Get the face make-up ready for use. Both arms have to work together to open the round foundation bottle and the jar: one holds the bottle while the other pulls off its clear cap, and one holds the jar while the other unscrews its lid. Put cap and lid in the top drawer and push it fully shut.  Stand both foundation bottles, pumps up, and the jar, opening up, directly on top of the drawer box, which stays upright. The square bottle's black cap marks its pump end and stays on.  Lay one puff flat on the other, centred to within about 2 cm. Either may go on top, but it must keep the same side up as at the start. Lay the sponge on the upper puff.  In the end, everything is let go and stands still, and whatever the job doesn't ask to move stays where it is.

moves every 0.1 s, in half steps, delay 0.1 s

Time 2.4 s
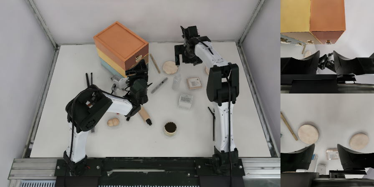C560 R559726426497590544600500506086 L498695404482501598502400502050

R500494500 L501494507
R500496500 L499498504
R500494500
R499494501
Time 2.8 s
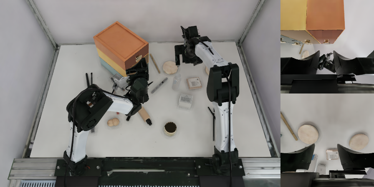C560 R559726426497590544600500506086 L498694405481501598501400501050

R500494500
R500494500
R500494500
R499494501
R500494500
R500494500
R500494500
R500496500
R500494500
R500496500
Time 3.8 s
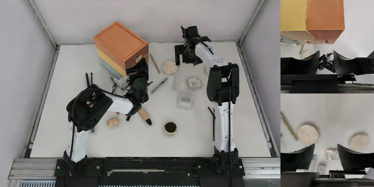C560 R559726426497590544600500506086 L498694405481501598501400501050

R500496500
R500496500
R500496500
R500496500
R477492494500492500500 L497498517
R455490488497484500500 L493496535500502500500
R421482474494470500500 L485496545
R390474459493456499500 L484504547
R390484465494460500500 L490520535496506504500
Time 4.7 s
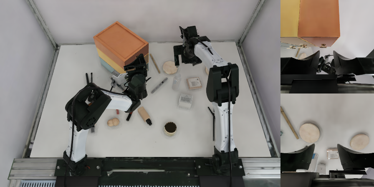C560 R554726424494591542599500514086 L495690410480498598499400498050

R407498474499468501500 L497526525494506506500
R448520492501482501500 L496524518493504504500
R477538508503492500500 L493522515493500504500
R489554514 L493520513493498504500
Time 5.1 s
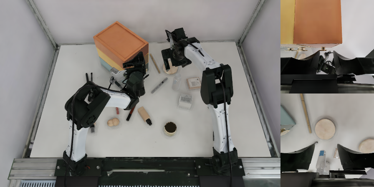C560 R542726421488591540596501527086 L496691412484498599499400498050

R491566517 L491520511493498504500
R490570518 L490520513494498503500
R490576521 L490520510494498503500
R488570525493498499500 L494516508
